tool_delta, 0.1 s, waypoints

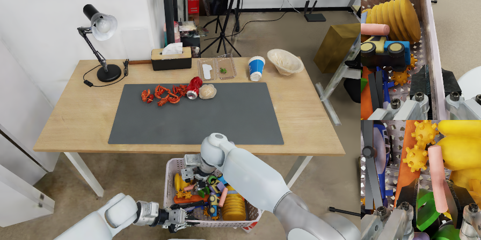R 9 911 363, -24 97 -3, -13 0 99, 28. L 19 881 217, 82 57 2, -4 10 -99, 4. Camera 863, -4 78 62, 100 5 0

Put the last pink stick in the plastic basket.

R500500500500500500501 L500499500500500500496
